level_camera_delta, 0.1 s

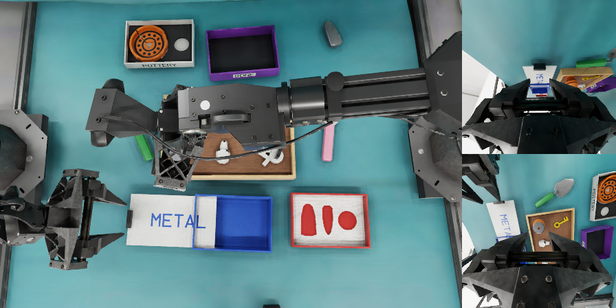R -97 543 122, -27 96 2, 15 2 99, 52. L -206 587 1, 50 87 -3, 4 1 100, 47. Camera 673, 0 98 20, 100 0 0

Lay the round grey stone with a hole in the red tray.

R500504500500500500501 L500500500500500500501
